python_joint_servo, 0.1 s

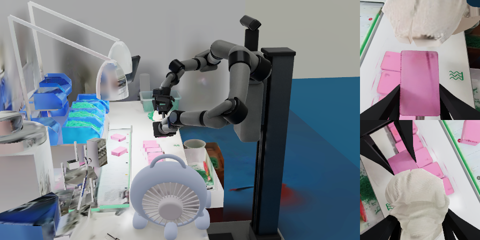R joints -14 68 -21 -146 32 58 -34, 387 -110 146, 22 49 -84, 92 -39 1, 45. L joints -29 50 -57 -115 23 16 -32, 386 -26 84, 10 -81 -58, -99 -12 -1, 41. Camera 479 1801 815, -9 -93 -34, -100 10 0
right.servo_j([-0.249, 1.196, -0.369, -2.542, 0.550, 1.008, -0.589])
right.gripper.move(0.045)
left.servo_j([-0.506, 0.866, -0.989, -2.002, 0.407, 0.285, -0.563])
left.gripper.move(0.041)

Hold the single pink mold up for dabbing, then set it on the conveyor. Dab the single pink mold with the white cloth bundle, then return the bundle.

right.servo_j([-0.211, 1.180, -0.405, -2.498, 0.490, 0.951, -0.596])
right.gripper.move(0.041)
left.gripper.move(0.027)
